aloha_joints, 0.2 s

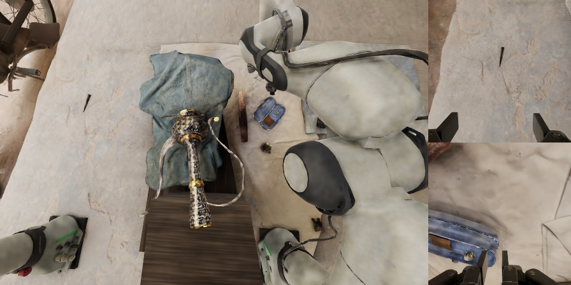R joints 7 63 3 -50 -19 91 -56, 690 -449 72, -30 -33 -89, 91 -39 -16, 20. L joints 4 -63 5 -162 1 126 7, 353 525 390, 47 0 -88, 1 -100 1, 88. Camera 298 -197 685, 20 3 -98, 5 -100 -2
[0.077, -1.107, 0.085, -2.825, 0.017, 2.197, 0.116, 1.00, 0.121, 1.094, 0.045, -0.881, -0.335, 1.587, -0.983, 0.23]

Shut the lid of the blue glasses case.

[0.077, -1.107, 0.085, -2.825, 0.017, 2.197, 0.116, 1.00, 0.114, 1.073, 0.047, -0.933, -0.337, 1.617, -0.978, 0.23]
